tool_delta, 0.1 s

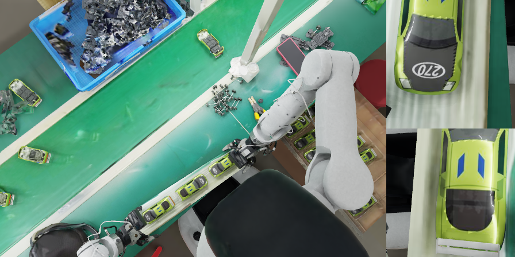R 164 1147 45, -54 65 -53, -61 13 78, 115. L -171 1142 -190, 66 65 38, 62 -17 -77, 115. Camera 1168, 0 99 16, 100 0 0

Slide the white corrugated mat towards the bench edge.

R493487501503498502497 L490523505497499497497
